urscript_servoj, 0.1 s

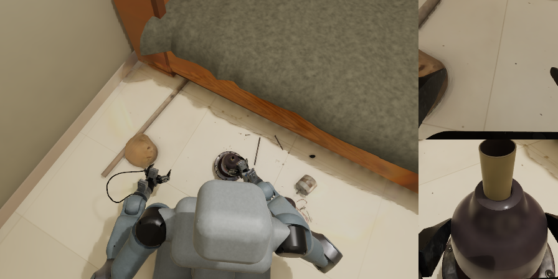R joints -77 50 -5 106 22 -14 0, 371 -65 176, 64 52 -57, 64 -77 0, 92. L joints 120 -61 -47 -115 -26 8 15, 291 322 221, 78 -22 -59, -25 -97 3, 101. Camera 18 47 1515, 33 2 -94, 8 -100 1
servoj([-1.3452, 0.8688, -0.0891, 1.8543, 0.3754, -0.2447, -0.0052]) # right
rq_move(23) # right
servoj([2.0865, -1.0677, -0.8228, -2.0078, -0.4533, 0.1311, 0.2592]) # left
rq_move(0) # left

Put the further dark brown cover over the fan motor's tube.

servoj([-1.3292, 0.8956, -0.1104, 1.7799, 0.3568, -0.2000, -0.0187]) # right
rq_move(127) # right
